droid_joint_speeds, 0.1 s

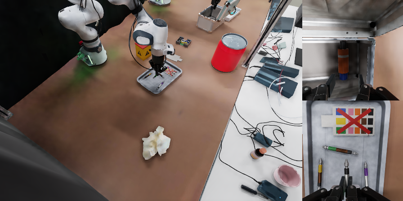R joints -27 14 32 -139 -18 150 -61, 487 -464 75, 1 -1 -100, 99 -15 1, 8. L joints -1 15 -14 -119 -13 133 7, 560 346 171, -5 -22 -97, -21 -95 23, 45. Camera 841 -1129 868, -29 48 -83, 86 52 0

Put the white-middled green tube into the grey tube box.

[0.36, 0.25, 0.22, 0.27, -0.32, -0.16, -0.33, 1.00, 0.00, 0.00, 0.00, 0.00, 0.00, 0.00, 0.00, 0.48]
